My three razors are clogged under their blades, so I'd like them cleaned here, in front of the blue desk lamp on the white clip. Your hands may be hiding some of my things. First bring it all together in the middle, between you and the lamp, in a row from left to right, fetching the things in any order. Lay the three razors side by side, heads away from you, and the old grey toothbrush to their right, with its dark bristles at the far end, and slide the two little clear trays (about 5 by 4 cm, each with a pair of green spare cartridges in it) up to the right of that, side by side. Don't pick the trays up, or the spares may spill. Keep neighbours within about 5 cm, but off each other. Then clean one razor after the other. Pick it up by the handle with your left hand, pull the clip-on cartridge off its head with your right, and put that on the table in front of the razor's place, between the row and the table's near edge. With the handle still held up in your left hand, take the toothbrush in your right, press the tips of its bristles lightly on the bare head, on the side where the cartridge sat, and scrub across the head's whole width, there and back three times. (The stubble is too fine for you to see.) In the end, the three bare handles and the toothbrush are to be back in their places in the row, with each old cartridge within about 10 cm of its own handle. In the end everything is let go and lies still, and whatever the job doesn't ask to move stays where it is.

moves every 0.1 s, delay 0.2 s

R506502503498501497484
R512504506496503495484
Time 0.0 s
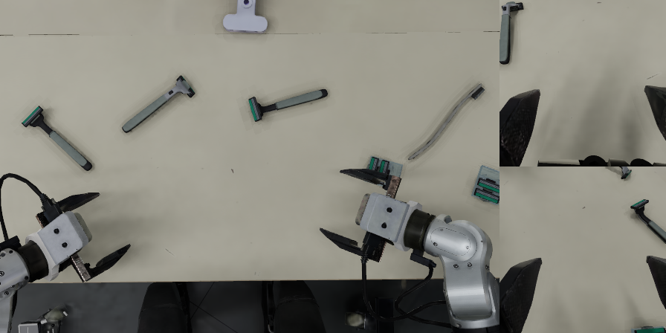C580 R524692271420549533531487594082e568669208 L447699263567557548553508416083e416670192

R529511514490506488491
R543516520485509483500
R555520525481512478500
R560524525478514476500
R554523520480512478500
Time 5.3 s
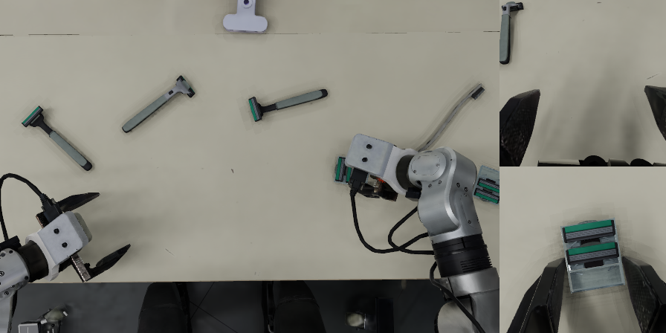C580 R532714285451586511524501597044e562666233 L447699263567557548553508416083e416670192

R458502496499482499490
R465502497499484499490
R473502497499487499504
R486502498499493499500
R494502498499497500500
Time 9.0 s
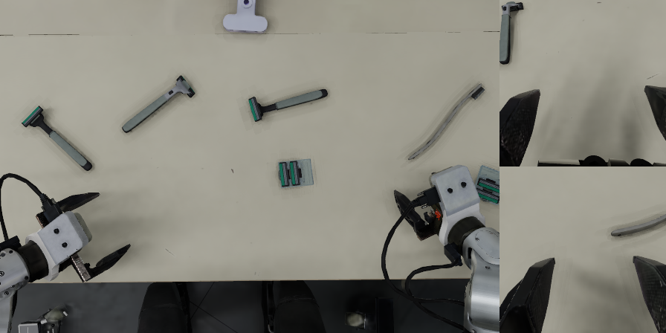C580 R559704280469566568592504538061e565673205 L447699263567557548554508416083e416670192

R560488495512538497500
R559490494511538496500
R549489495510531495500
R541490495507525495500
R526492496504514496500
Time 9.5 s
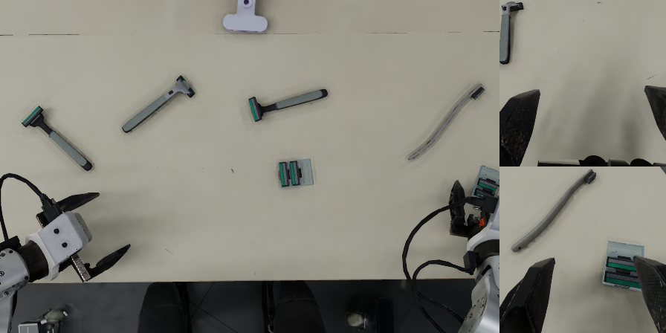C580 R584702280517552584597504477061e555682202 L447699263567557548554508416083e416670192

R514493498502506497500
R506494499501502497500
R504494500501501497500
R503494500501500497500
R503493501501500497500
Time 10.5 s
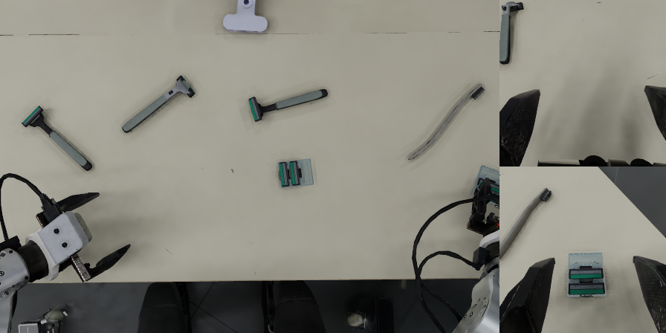C580 R590700279529548582594502466061e552684203 L447699263567557548554508416083e416670192

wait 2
R500504500498500501500
R499508501497500501500
R497520503492500503500
R495528505489499505500
R496532505488499506500
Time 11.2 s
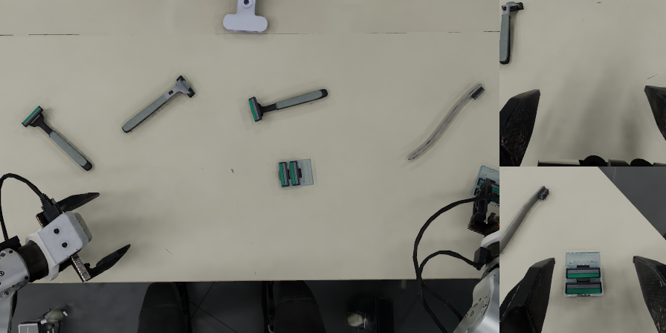C580 R590702279530551581594501465061e553684204 L447699263567557548554508416083e416670192

R496532503490500505500
R497524502494500503500
R497516501497500501500
R497508502
R497504502
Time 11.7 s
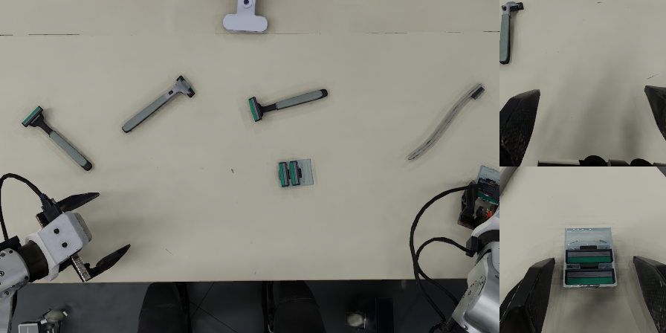C580 R590713280527562573594501465061e554683208 L447699263567557548554508416083e416670192

R497502502
R497501503
R497501502
R497501502
R498500502
hold
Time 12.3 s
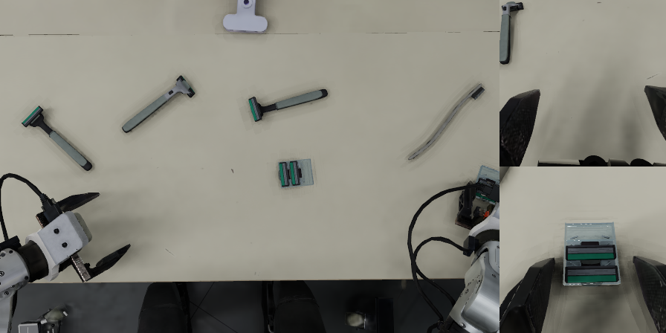C580 R589714280527563573594501465061e553684208 L447699263567557548554508416083e416670192

hold
hold
hold
R500501499500500501475
R500501500500500501475
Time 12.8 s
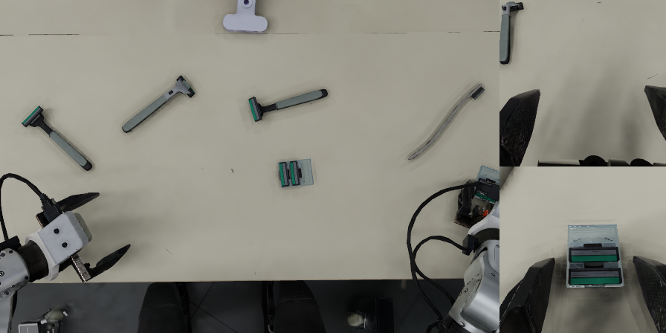C580 R589714281526562574594501466061e553684208 L447699263567557548554508416083e416670192

R500500500500500500486
R500500500500500500495
R500500500500500500495
R500500499500499500495
R500500500500500500505
hold
R499501499
R497501499500499500500
R489502496500497500500
R481502493500496500500
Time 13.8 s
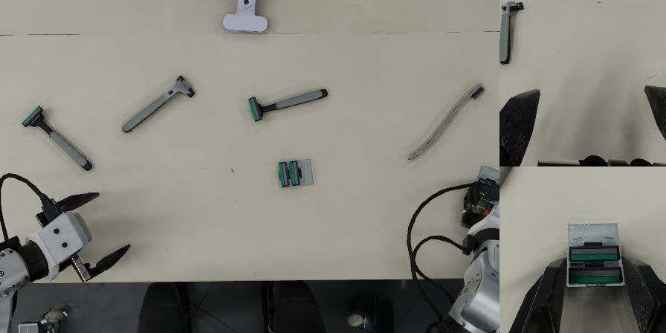C580 R589714281526563573594501466042e553684207 L447699263567557548554508416083e416670192

R470502490500494500500
R463502488499493501500
R459501488499492501500
R458501490499492501500
R457501495499492501500
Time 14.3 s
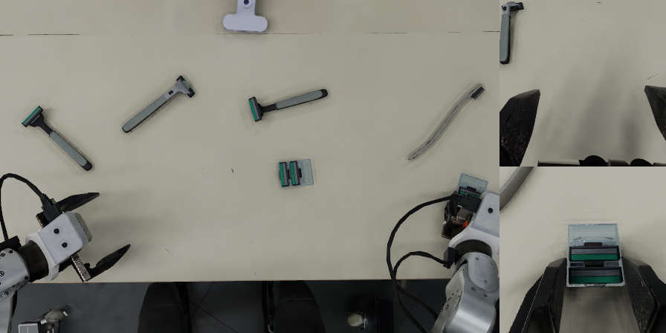C580 R580714277522562575596500472043e549685202 L447699263567557548554508416083e416670192

R457502500499491500500
R457502505499491500500
R457502508499492500500
R456502510499492501500
R455502511499491501500
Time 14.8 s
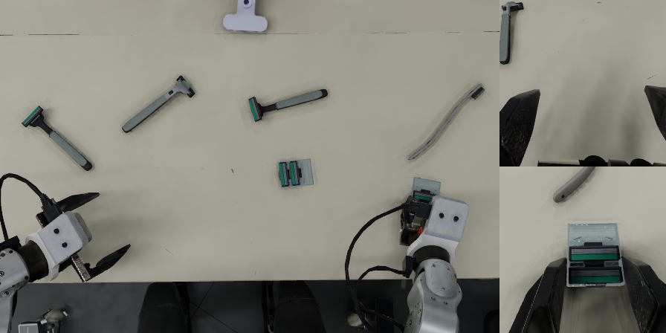C580 R560714276512562577599501485043e543687198 L447699263567557548554508416083e416670192

R456502511499491500500
R456502511499491500500
R456502510499492500500
R457502510499492501500
R463502508499493501500
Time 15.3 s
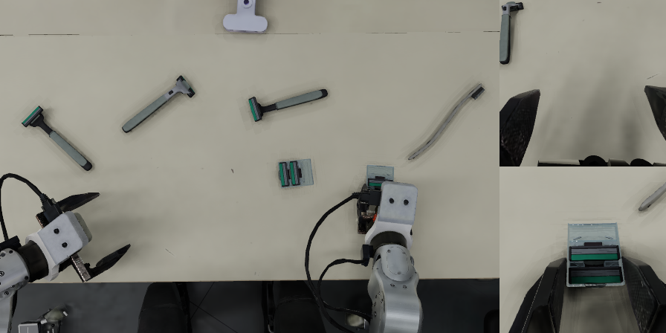C580 R545714281504562578600500495043e539689201 L447699263567557548554508416083e416670192

R469502506499494500500
R481502503500496500500
R488502501
R493502500
R495502499
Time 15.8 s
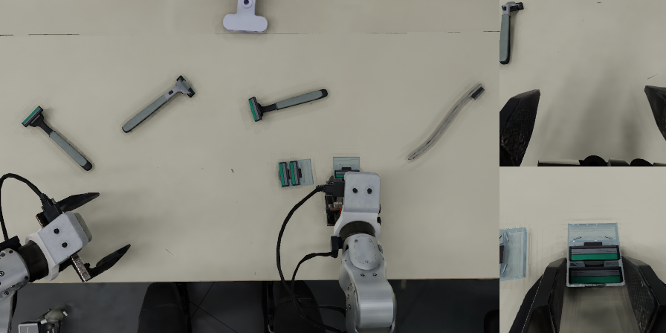C580 R533714284498562578600500503043e536690204 L447699263567557548554508416083e416670192

R495502499
R495502499
R496502499
R497502499
R498501499
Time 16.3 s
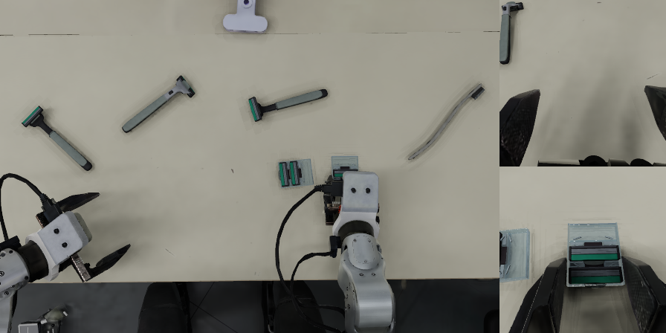C580 R532714284497562579600500503043e536690204 L447699263567557548554508416083e416670192

R498501499
R498501499
R499501499
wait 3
R500501499499500500516
R500500499499500500516
R501495501502500500510
R501492501503501500500
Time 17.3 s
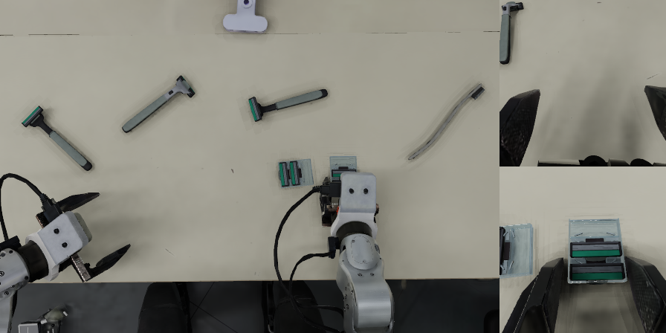C580 R532715283496563578600501504052e536690204 L447699263567557548554508416083e416670192

R500481502507500500500
R501469504511500499500
R497463511512495499500
R492463517511490499500
R482474528504480499500
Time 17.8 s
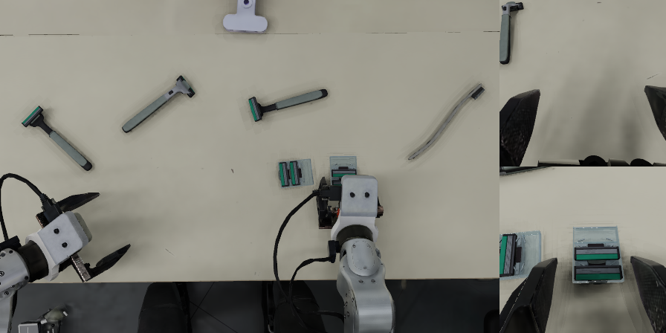C580 R531708283495557582600501506057e538689206 L447699263567557548554508416083e416670192

R475485537498473499500
R471498542491468497500
R468507542488466497500
R468509542488465495500
R470508542489466495500
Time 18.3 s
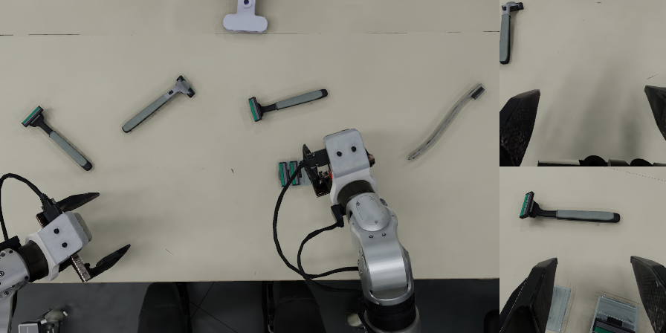C580 R521701297467559574591498542057e545684223 L447699263567557548554508416083e416670192

R477506536491472495500
R485506529494478495500
R496503518498489497500
R500498511501496499500
R501491508503500500500
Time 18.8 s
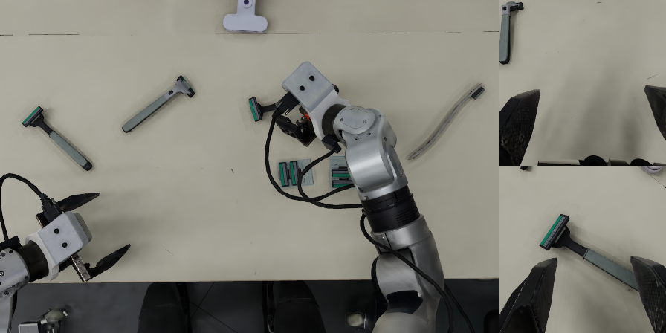C580 R508706311445573541562504578057e545668246 L447699263567557548554508416083e416670192

R500487510504500501500
R500486510505500501500
R500485510505500501500
R500488508504500501500
R501491506503500501500
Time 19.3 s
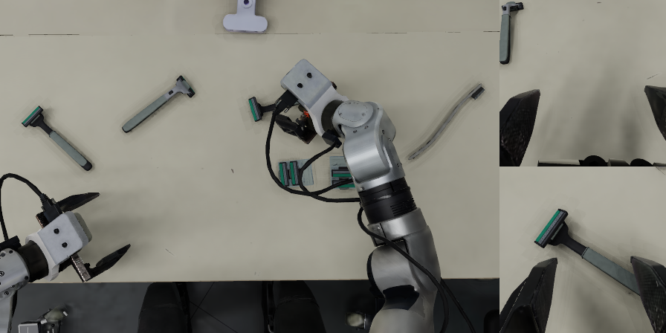C580 R508706312445573540562504579057e544667248 L447699263567557548554508416083e416670192

R501495504
R501498501
hold
hold
hold
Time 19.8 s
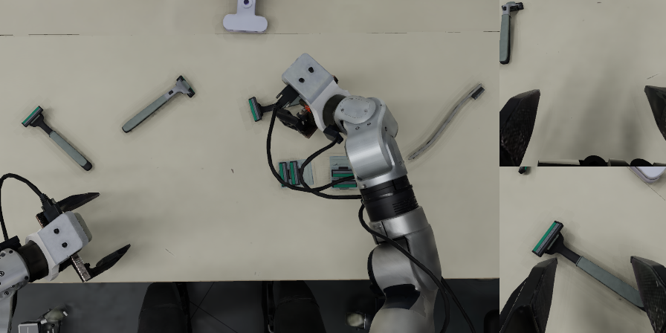C580 R508704313444571542562502579057e544665248 L447699263567557548554508416083e416670192

Re509489502
Re516476505
R497502498e516468507
R496507495497500502500
R503506498498502500500
R511499506501505499500
R513496508503505498500
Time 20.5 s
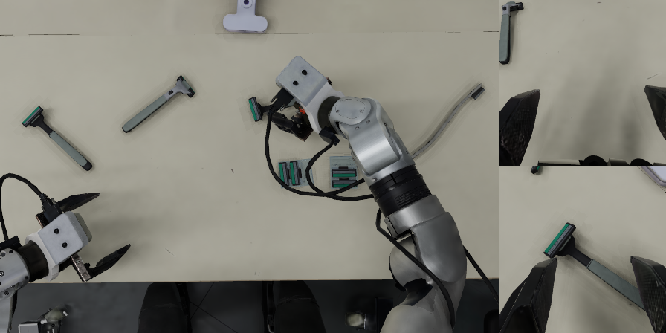C580 R505705311442572538559504581057e548658250 L447699263567557548554508416083e416670192

R509495507502503499500
R504496504
R502497503
hold
hold
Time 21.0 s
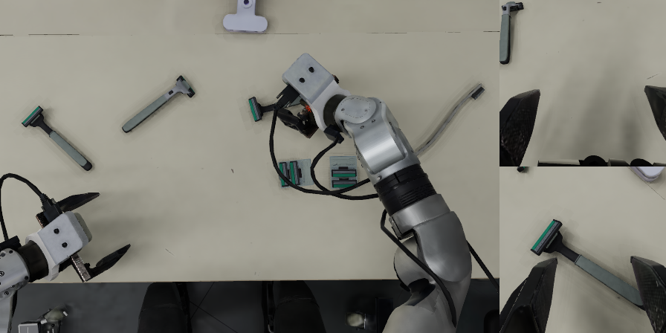C580 R508704313444572542562502579057e549657250 L447699263567557548554508416083e416670192

hold
hold
R500503501500500500516
R499506501501500500516
R498514502500500500509
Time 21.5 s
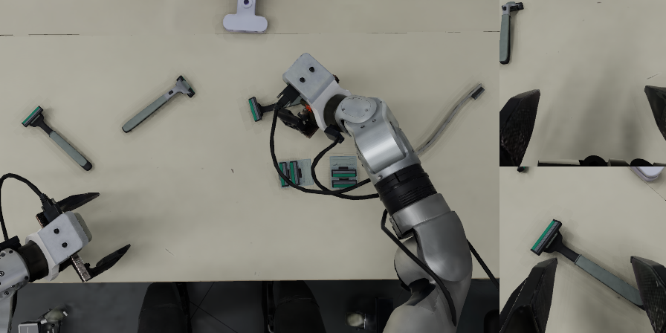C580 R509704313444572542562502579065e548657251 L447699263567557548554508416083e416670192

R496521501
R499526501
R501526500
R501520499
R502516498
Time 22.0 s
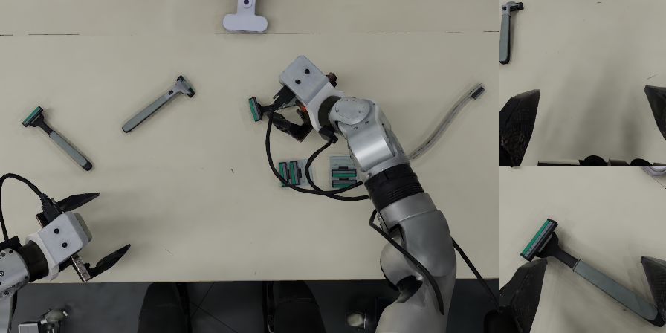C580 R507710315444571543562502578073e545660251 L447699263567557548554508416083e416670192

R502510498
R501508497
R501506496
R499505496
R498505496
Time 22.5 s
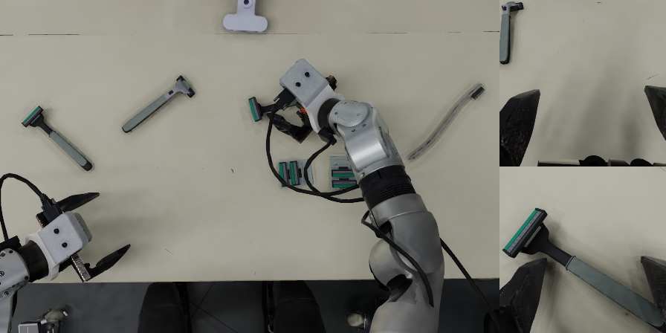C580 R507713315444571544563502578073e542661251 L447699263567557548554508416083e416670192

R499505496
R499504497
R499503498
hold
hold
hold
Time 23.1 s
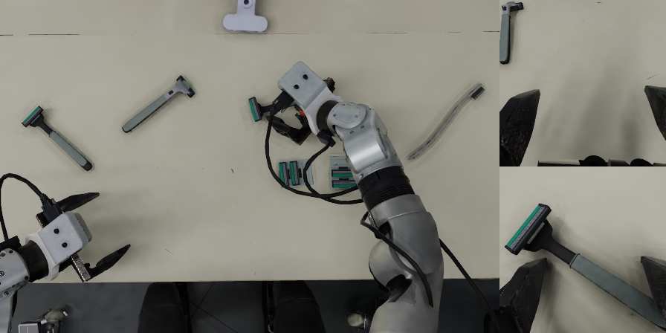C580 R507714314444571542562502579073e542662251 L447699263567557548554508416083e416670192

hold
R501500500500500499460
R501500500500500499460
R500500499500500500460
R500500500500500500460
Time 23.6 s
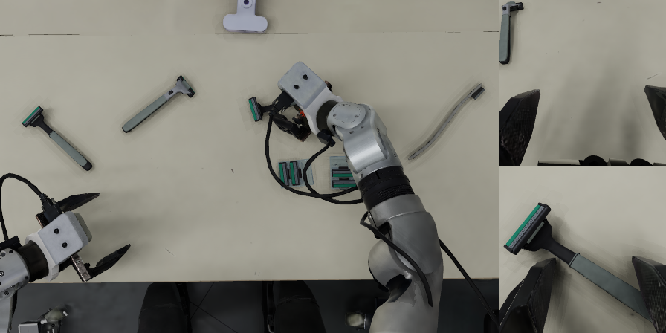C580 R507714315444571543562502579040e542662251 L447699263567557548554508416083e416670192

R500500500500500500473
R501501500500500500490
R501501500500500500490
R501501500500500500490
hold
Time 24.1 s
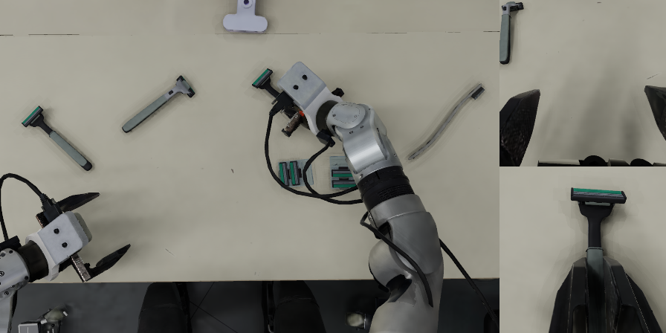C580 R507714314444571542562502579012e542662251 L447699263567557548554508416083e416670192

hold
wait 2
R500493499
R499485499
R492473493501506501490
R484464489503512503490
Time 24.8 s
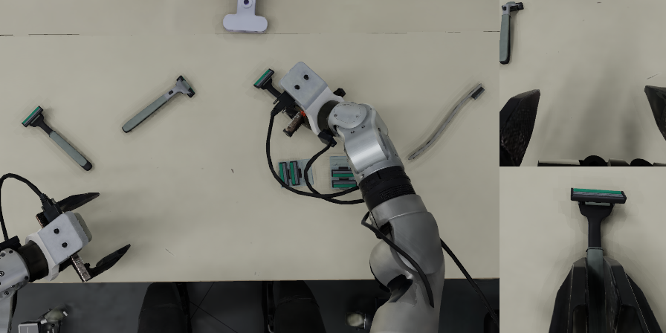C580 R508714314445572542562501579012e543662251 L447699263567557548554508416083e416670192

R468465475505522506490
R458473465506530507490
R454476459508536507490
R456474461511540506490
R466480465510539504490
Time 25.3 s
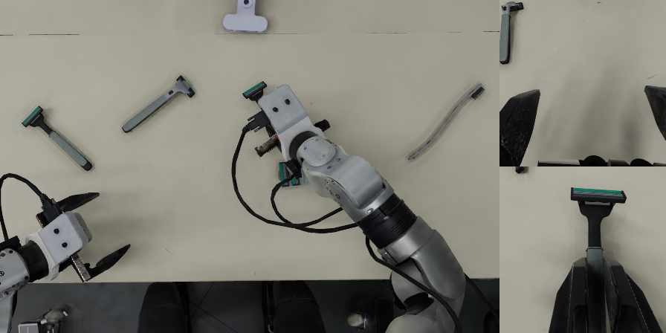C580 R499708304461570559583499556012e548667244 L447699263567557548554508416083e416670192

R474487469508538503490
R485503479501527500490
R491517486495518499490
R500526494492509498490
R497527496491503500490
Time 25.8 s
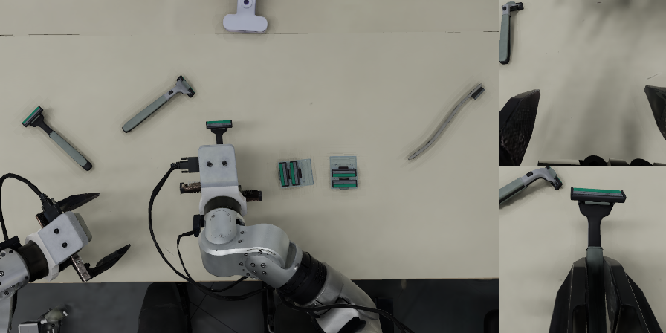C580 R484705289493565576600500510012e529684233 L447699263567557548554508416083e416670192

R498519498494501501490
R496512498497500502490e494503494
R494503499e495503494
R496501499
R497501498
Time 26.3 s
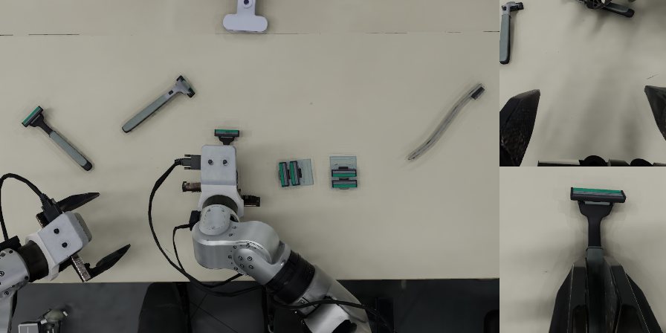C580 R485714288499571570600499503012e526684232 L447699263567557548554508416083e416670192

R497501497
R497501497
R497501497
R497501497
R497501497
R498501497
R498501498
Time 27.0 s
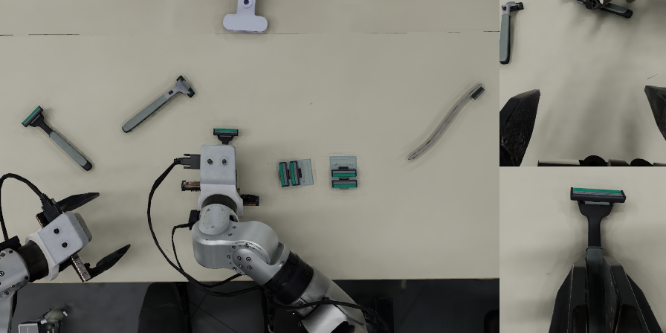C580 R485714288499571570600499503012e525685231 L447699263567557548554508416083e416670192

R498501498
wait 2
R499500499500500500520
R500500499500500500520
R500497500501499500514
R500493501502499500500
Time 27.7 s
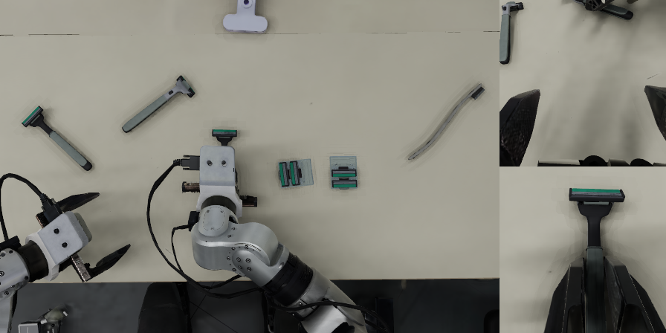C580 R484714288499571570600499503022e525685231 L447699263567557548554508416083e416670192

R501481501507500500500
R503468503512502500500
R515461508514504500500
R527462511514507500500
R548473514510511500500e517504491
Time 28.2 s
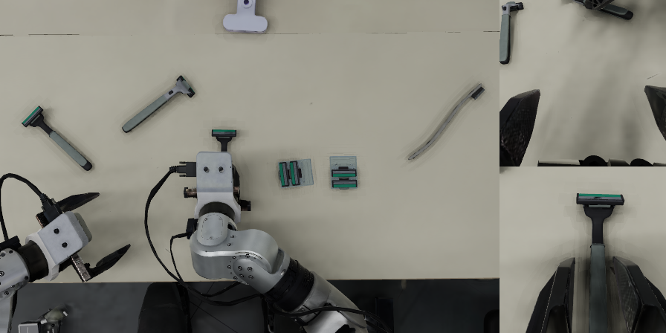C580 R484710286497567574600499505030e526685230 L447699263567557548554508416083e416670192

R560482516506514501500e521504489
R574488520505517500500
R577490521504518500500
R575492519503517502500
R575493519503517502500
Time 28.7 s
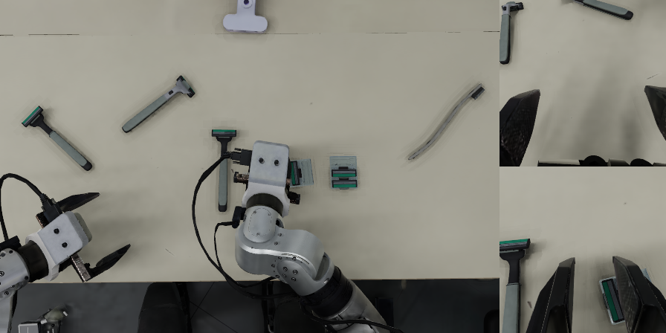C580 R510704293514560579599497485030e537686226 L447699263567557548554508416083e416670192

R577493519503518502500
R579494520503518502500
R580495519502519501500
R581495518502519501500
R579494518503519501500
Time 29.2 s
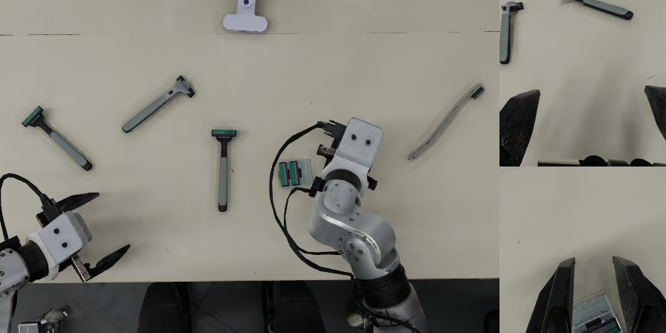C580 R542705300531561573593497463030e548682226 L447699263567557548554508416083e416670192

R579491519504518501500
R567491516504516500500
R558490513503514499500
R536490509503509499500
R522488506504505498500
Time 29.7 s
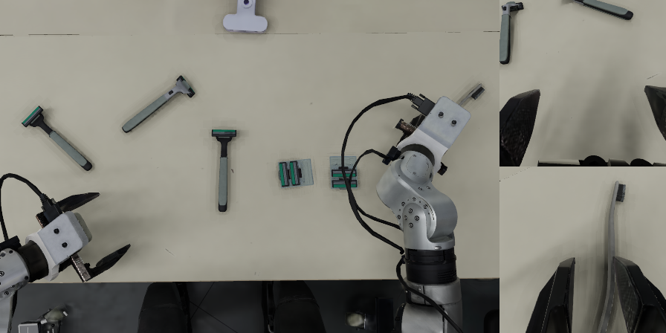C580 R569707306544563564583499444030e554677229 L447699263567557548554508416083e416670192

R512486505504503498500
R510484505505503498500
R510485504504503498500
R510485504504503498500
R507488504504502498500
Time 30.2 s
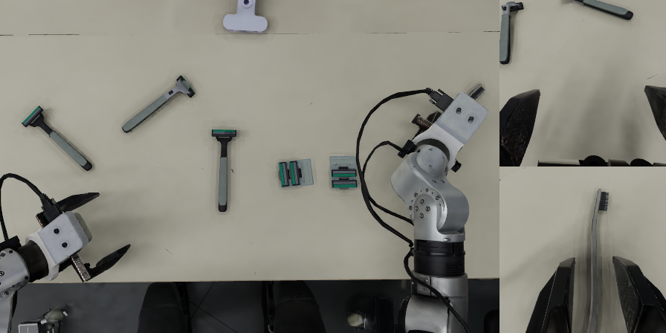C580 R573707307545563563582499442030e555676231 L447699263567557548554508416083e416670192

R504491503503501498500
R502495502
R501498501
hold
hold
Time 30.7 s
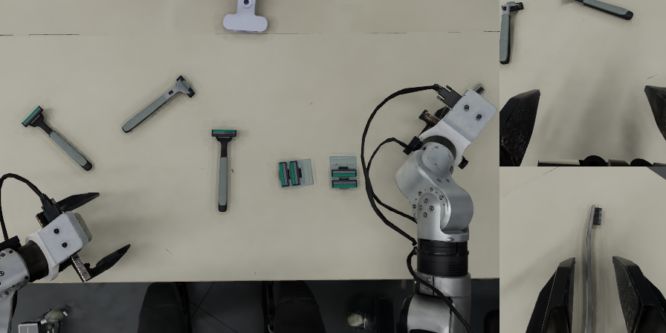C580 R575704308548560564581500441030e555675231 L447699263567557548554508416083e416670192

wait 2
R500504500
R500507501
R499516501
R497524501
R497526502
